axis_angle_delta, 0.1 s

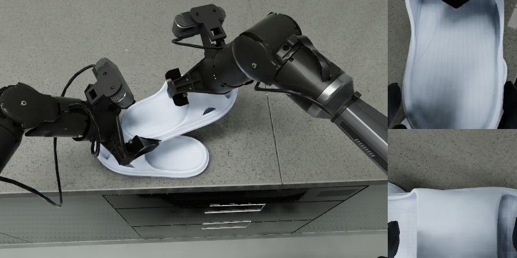R 332 2 153, 35 36 -86, 44 -88 -19, 99. L 273 106 114, 31 -62 -72, -88 -47 3, 88. Camera 2 18 633, 45 -1 -89, -2 -100 0

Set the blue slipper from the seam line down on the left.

right position: -4.0 -3.7 2.2; rotation: -0.09 -0.67 0.74 6.9; gripper: 10.0
left position: 0.0 0.2 0.2; rotation: -0.17 -0.44 0.88 0.6; gripper: 4.7
